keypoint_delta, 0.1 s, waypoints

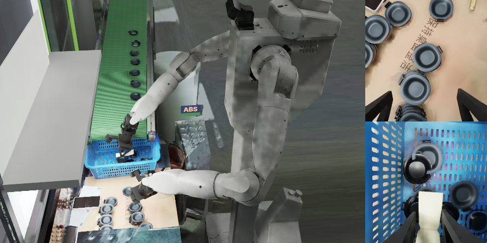R -326 1295 1593, -31 95 -2, -20 -4 98, 30. L -195 1273 1250, -31 87 39, 80 2 59, 73. Base. Head -6 61. Camera 1418, 0 56 83, 100 0 0

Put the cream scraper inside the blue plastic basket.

R501549499502501506503501495 L501501500502499503495499497 B500500500 E500500
